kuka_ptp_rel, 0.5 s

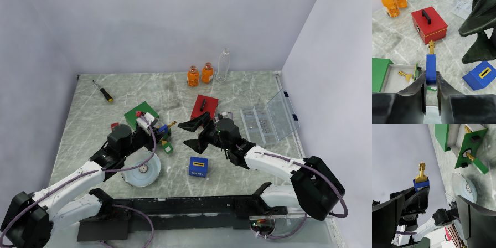R joints 38 71 29 22 -13 91, 247 -13 185, 58 74 -33, -27 -21 -94, 88. L joints -37 55 27 13 10 0, 254 79 190, 66 -71 -25, -72 -69 5, 14. Camera -175 -1 952, 52 -2 -85, -3 -100 0

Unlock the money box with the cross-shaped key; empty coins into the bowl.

R: PTP_REL {A1 -3.58, A2 17.50, A3 27.64, A4 -50.11, A5 -9.92, A6 -24.03}
R: GRIP(88.4)
L: PTP_REL {A1 0.18, A2 0.02, A3 -0.06, A4 0.01, A5 0.16, A6 0.04}
L: GRIP(0.0)
